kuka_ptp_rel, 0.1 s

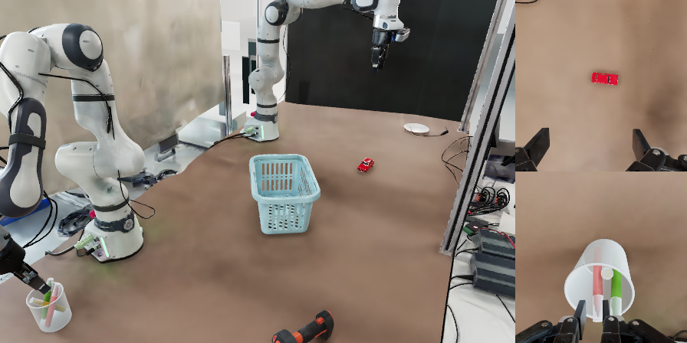R joints -60 -16 -25 -156 3 126 11, 73 -832 132, 12 29 -95, -99 11 -9, 22. L joints -4 2 -4 -90 0 92 -5, 566 463 458, 2 -1 -100, -3 -100 1, 88. Camera 882 -1126 857, -43 75 -50, 87 49 0

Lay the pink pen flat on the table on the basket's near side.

R: PTP_REL {A1 -0.09, A2 0.02, A3 0.08, A4 0.03, A5 -0.01, A6 -0.04, A7 0.06}
R: GRIP(22.4)
